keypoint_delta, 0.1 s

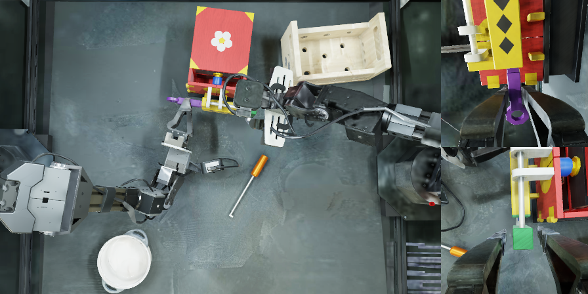R 76 831 132, -53 84 8, 14 -1 99, 33. L -58 861 146, 31 0 95, -1 100 1, 13. Camera 952, 2 100 7, 100 -2 0

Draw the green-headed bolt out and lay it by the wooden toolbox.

R500500500500500505499500496 L500500500500487500500513500
